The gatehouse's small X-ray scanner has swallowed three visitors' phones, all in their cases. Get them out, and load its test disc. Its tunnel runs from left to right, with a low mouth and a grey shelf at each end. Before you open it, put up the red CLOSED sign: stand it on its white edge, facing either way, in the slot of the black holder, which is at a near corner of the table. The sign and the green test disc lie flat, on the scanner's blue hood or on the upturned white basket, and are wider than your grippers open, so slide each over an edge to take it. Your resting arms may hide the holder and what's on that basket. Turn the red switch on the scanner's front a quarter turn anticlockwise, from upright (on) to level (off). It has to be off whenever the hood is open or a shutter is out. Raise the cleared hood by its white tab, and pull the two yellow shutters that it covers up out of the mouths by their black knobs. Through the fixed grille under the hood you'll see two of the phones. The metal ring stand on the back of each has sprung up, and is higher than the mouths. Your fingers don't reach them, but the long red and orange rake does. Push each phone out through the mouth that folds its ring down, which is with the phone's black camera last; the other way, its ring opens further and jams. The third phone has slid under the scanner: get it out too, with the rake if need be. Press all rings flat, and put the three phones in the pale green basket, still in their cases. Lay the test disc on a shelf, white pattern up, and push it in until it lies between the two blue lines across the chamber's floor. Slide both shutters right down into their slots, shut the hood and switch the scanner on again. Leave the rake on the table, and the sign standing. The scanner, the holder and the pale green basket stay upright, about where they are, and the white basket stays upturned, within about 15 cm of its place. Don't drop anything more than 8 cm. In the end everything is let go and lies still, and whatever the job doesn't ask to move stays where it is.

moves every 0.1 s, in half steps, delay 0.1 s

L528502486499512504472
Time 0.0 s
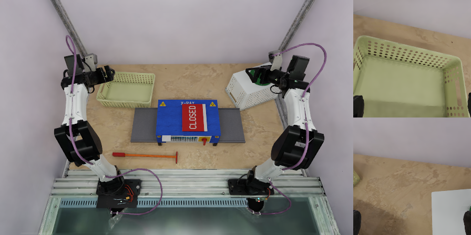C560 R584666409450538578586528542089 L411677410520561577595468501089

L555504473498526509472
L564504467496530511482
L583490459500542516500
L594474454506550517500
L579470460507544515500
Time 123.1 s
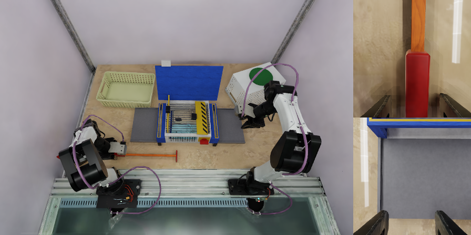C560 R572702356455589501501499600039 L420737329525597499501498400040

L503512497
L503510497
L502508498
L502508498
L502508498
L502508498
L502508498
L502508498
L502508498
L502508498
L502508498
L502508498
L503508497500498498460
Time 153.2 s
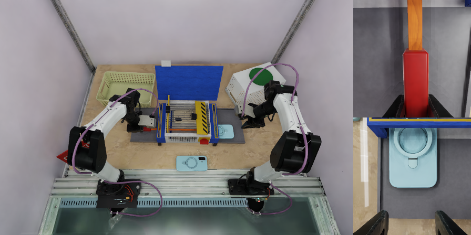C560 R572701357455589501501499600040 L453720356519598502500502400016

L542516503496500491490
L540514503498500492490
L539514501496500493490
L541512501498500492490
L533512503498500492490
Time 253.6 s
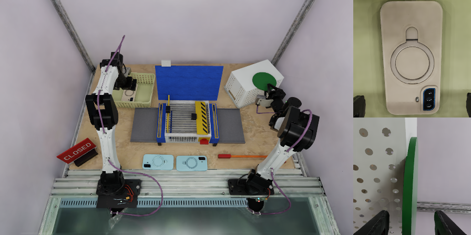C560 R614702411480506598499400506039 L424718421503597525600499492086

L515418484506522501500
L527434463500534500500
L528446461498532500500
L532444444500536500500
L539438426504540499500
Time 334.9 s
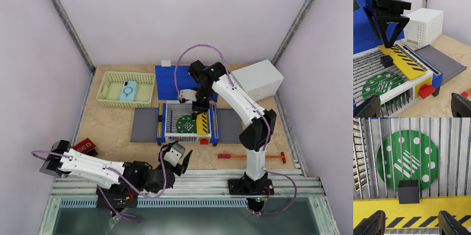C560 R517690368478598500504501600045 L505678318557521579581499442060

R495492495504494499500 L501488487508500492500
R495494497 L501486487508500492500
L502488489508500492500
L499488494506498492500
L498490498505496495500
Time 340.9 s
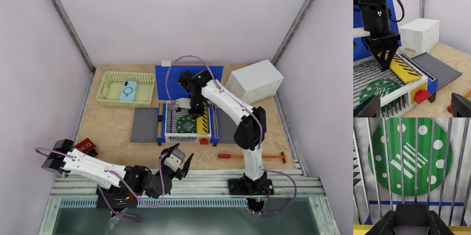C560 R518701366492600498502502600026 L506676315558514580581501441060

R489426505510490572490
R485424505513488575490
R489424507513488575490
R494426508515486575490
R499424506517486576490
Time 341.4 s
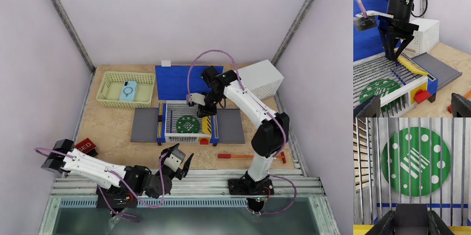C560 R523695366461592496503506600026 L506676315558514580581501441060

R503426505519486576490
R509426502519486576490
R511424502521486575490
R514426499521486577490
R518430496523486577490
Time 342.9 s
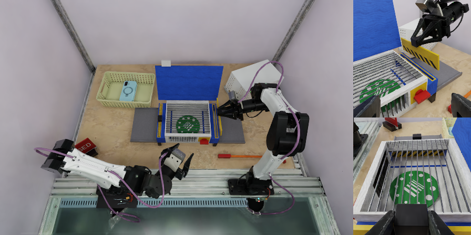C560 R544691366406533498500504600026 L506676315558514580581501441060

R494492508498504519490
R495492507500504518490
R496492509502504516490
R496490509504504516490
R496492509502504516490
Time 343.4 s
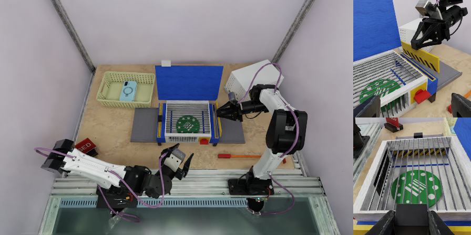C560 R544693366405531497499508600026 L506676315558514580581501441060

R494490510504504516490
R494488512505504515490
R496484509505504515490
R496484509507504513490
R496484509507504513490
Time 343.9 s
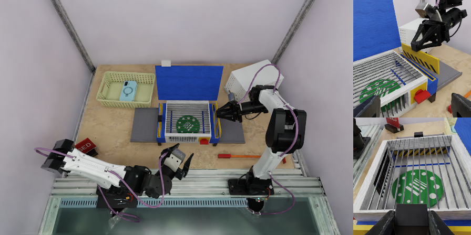C560 R544694366405530497499509600026 L506676315558514580581501441060

R496484509505504513490
R496484509505504513490
R498484509505504511490
R499488506504502507490
R501492504
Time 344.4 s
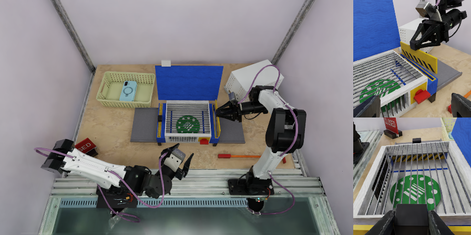C560 R544693367403526498500508600026 L506676315558514580581501441060

R500496502
hold
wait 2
R500500498498500502490
R497502497497500507490
R497504495497500507490
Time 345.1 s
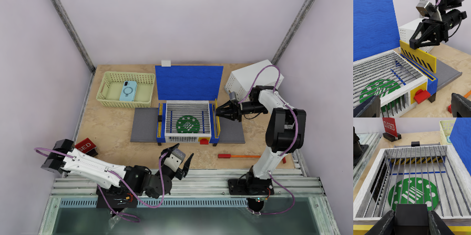C560 R543693367403524499501507600026 L506676315558514580581501441060

R498506490495500505490
R498504490
R498504490
R498504492
R498504492
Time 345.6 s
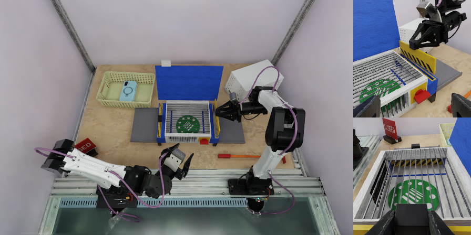C560 R543693367402521499500506600026 L506676315558514580581501441060

R498504492
R498504492
R499502494
R499500496
hold
hold
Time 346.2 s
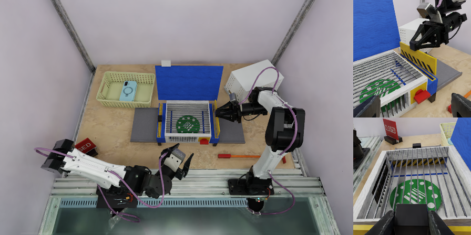C560 R543693366402521499501508600026 L506676315558514580581501441060

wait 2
R500508502
R503516503
R503522503498500500490
R502526502
R502522508
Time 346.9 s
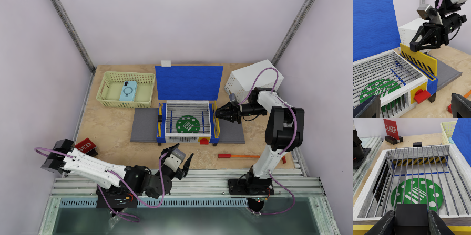C560 R543695366402521498500510599026 L506676315558514580581501441060

R501514514
R500512520
R501508524
R501504524508500498490
R501500524512500497490
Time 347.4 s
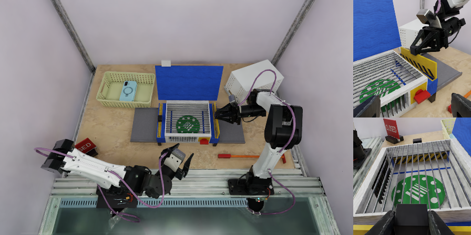C560 R543698366402520498501514599026 L506676315558514580581501441060

R500500520516500496490
R500504518516500498490
R501508512518500498490
R499510506520500498490
R500514500518500498490
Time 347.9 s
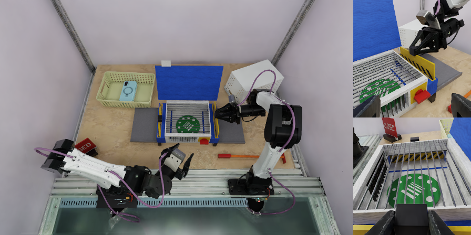C560 R543699367402520499501510599026 L506676315558514580581501441060

R502518498520498496490
R501522494523496493490
R500522492523496491490
R501522494523494491490
R501522496522494487490
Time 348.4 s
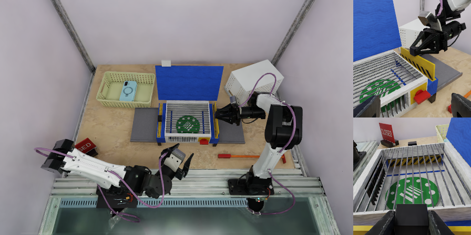C560 R544699367401516502504510599026 L506676315558514580581501441060

R502522498522494487490
R502522498522494487490
R502522498519494485490
R499522496519492485490
R499522496519492485490
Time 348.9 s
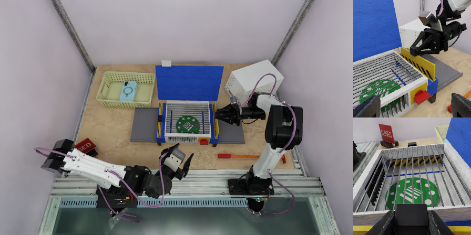C560 R544699367401515503504510599026 L506676315558514580581501441060

R501522496519492485490
R501522496519494485490
R502522498517494486490
R502522498517494486490
R500524500515492486490
R500524500515492486490
R500522500513494487490
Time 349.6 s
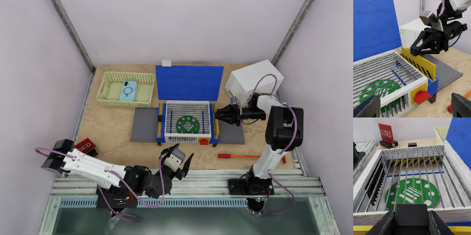C560 R544698367401515503504508600026 L506676315558514580581501441060

R500510502504494489490
R500496502493494489490
R502492508492494490490
R502490516492494490490
R503492522492496494490
R504494526491500496490
R506492525491500498490
R505492521492502500490
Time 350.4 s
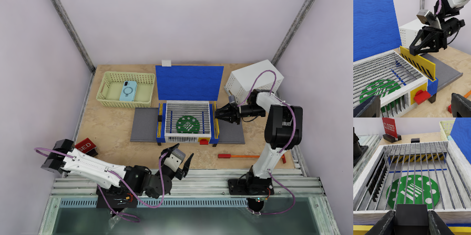C560 R543698367402520499500508600026 L506676315558514580581501441060

R505492521494502499490
R506492517494502499490
R506492517494502499490
R506494517
R504494516
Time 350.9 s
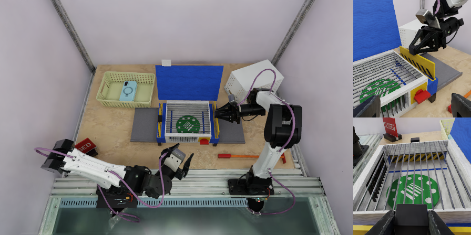C560 R543698368402521498500509600026 L506676315558514580581501441060

R502494510
R502494508
R502494508
R501494506
R501494506
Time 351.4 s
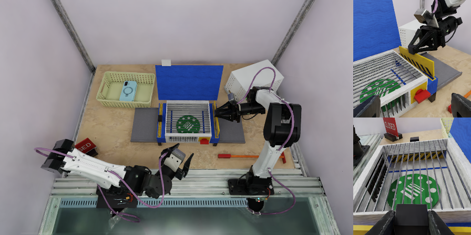C560 R543698369402522497499512599026 L506676315558514580581501441060

R501496504
R502496502
R502496502
R502496502
R502496502
R502496500
R502496500
R500496500
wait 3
R500500502503502503490
R498506502507502503490
R498510502509502502490
R500514500511502502490
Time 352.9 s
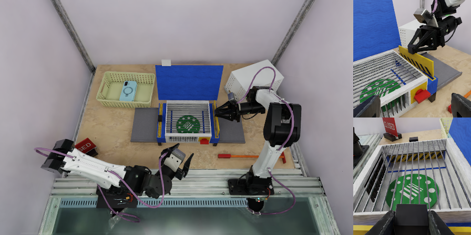C560 R543698369402522497500511599026 L506676315558514580581501441060

R500516498515502501490
R499518496518500500490
R499520494518500500490
R498520492516500500490
R498520490514500499490
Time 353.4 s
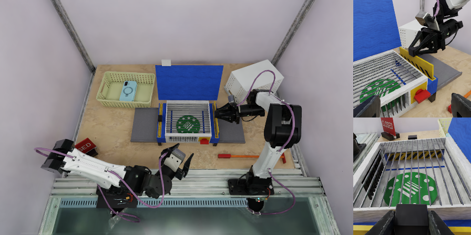C560 R543700369402521499501507600026 L506676315558514580581501441060

R498514492512498499490
R497508495508498500490
R497504495
R497504495
R497504495
R497504495
R497504495
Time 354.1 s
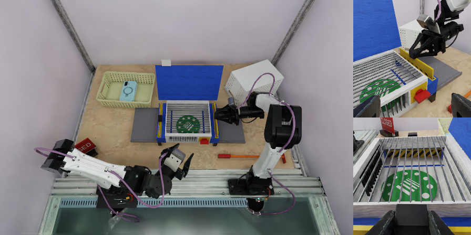C560 R543702368402521500501503600026 L506676315558514580581501441060

R497502497
R497502497
hold
hold
hold
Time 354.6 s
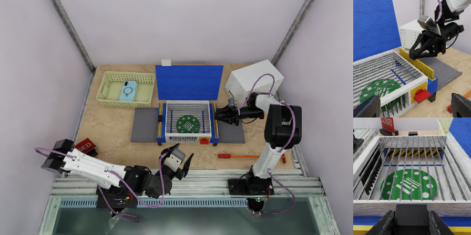C560 R543703368402521500501501600026 L506676315558514580581501441060

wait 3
R500510498
R500518500502500500490
R500526500
R498524502
R498522502
R500524502
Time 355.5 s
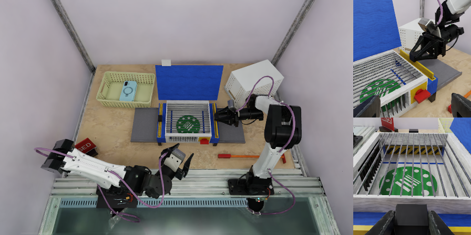C560 R543705367402521501501498600026 L506676315558514580581501441060

R500528502
R500532502494500499490
R500532500494500499490
R500528502492500500490
R500522500492500500490
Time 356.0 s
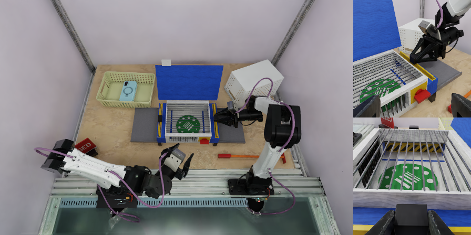C560 R543707367402521501501497600026 L506676315558514580581501441060

R500518502492500500490
R500516500492500500490
R500516500492500500490
R500516500492500500490
R500514500494500499490
R500508500
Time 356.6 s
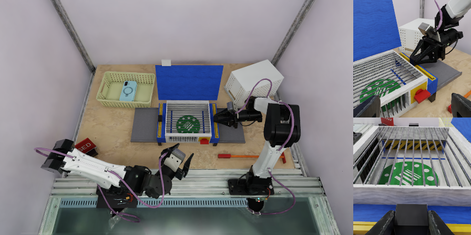C560 R543708368402520501501499600026 L506676315558514580581501441060

R500506498
R500506498
R500506498
R500506498
R500506498
R500504498
R500504498
R500504498
R500504498
R500504498
R502504500
R502502500 L496498530494496508500
R502498500 L491496559487492513500
R500498498 L489492570483492516500
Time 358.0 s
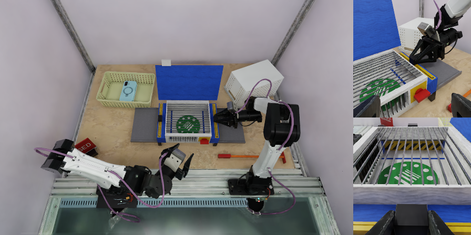C560 R543709368402520501501500600026 L506677316557516580581502442060

R500498498500500498519 L486478575480490513500
R500498498500500498519 L487476569480490513500
R500498498500500498518 L486474573480488511500
R499488496494500501500 L483472578480486511500
R499488494493500504500 L482478576480486513500
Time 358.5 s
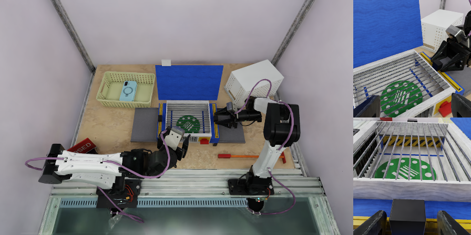C560 R544710368402522501501497600043 L502671333546527585588500452060

R499488496495500503500 L482478574480486513500
R499488496494500501500 L480476574480484511500
R500488498 L478476575477484509500
R500488500 L478474575477484509500
R500478500493502497500 L476474575477484509500
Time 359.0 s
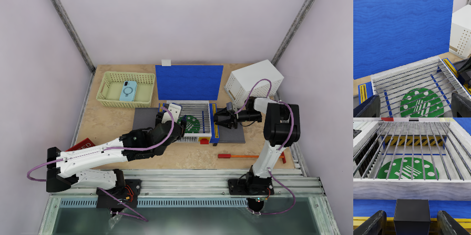C560 R544710367403522500500500600043 L497664349533538587594499465060

R502470500490502492500 L476476575477484509500
R503462497487502489500 L475478573477484509500
R503444497492502481500 L474480574478484511500
R503432497495502477500 L472480574476484512500
R502430498498502474500 L469482573476484512500
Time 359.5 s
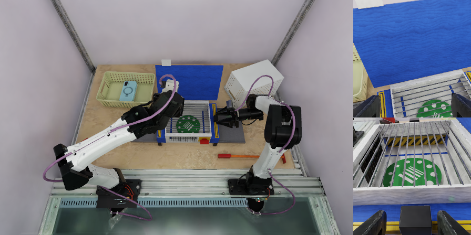C560 R544706367404528499501506600043 L492658366519549585598500478060

R513438495496508474500 L471480570479484509500
R525452492492514475500 L472478568481486506500
R535460490490518476500 L473474570483486506500
R530468495492516481500 L478480550487490505500
R538476498494520481500 L483484553490490502500
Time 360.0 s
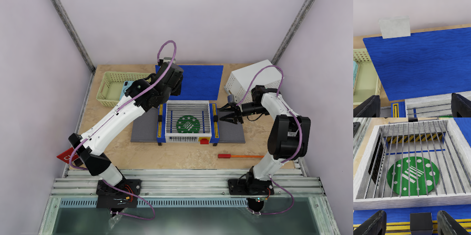C560 R547696366409542503506506600043 L488651382508556582599501490060

R541484493492522481500 L486486556494490499500
R547486489491526479500 L488474574499488496500
R538488487492522483500 L486480567501488496500
R547488481489528480500 L489506562500494498500
R556492475484534475500 L493526559
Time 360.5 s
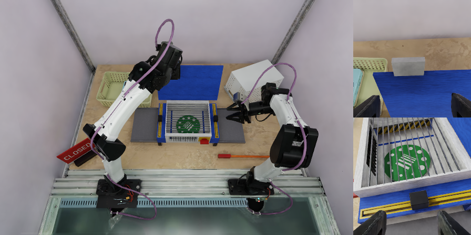C560 R554692365415552512519508598043 L486647395502557582600499498060

R569490470481540469500 L494538565498500500500
R572486465482544467500 L498546574498500502500
R570490466480544468500 L501536557
R571490470480546466500 L506524536
R568490474484544467500 L506506517
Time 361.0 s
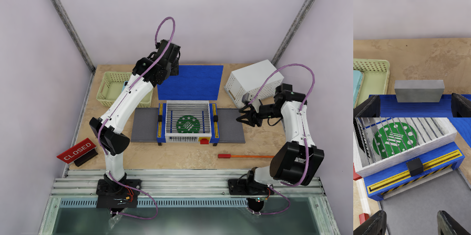C560 R566689359430567525542509591043 L484654404500560580600500500060

R567484481489544468500 L503496512
R564480486491542469500 L501496512
R559480489493538471500 L500496510
R552486492492534475500 L502498508
R542490497496528480500 L501500506
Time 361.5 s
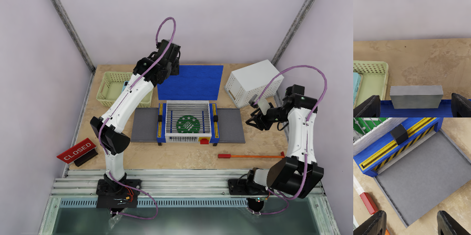C560 R576686354450580532562507579043 L485654405501559581600500499060

R537488500498524484500 L501502504
R533484501501520485500 L498504502
R531480503505520487500 L498506502
R530478504505518487500 L498506502
R529480502505518487500
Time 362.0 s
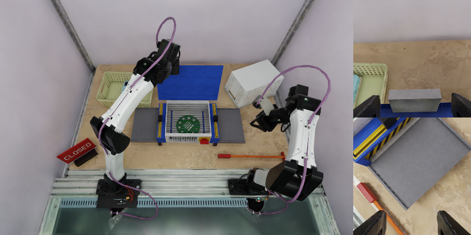C560 R581686352459585532570507572043 L485654406501559581600500498060

R528480504505518487500
R524482507508514490500
R518484508508512492500
R515486511509508494500
R513486511509508494500
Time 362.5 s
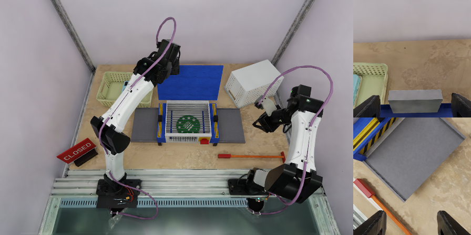C560 R583685350464587533573504568043 L485654406501559581600500498060

R511486512509506496500
R511486514509506496500
R511486514509506496500
R509490512507504496500
R507494511505502497500
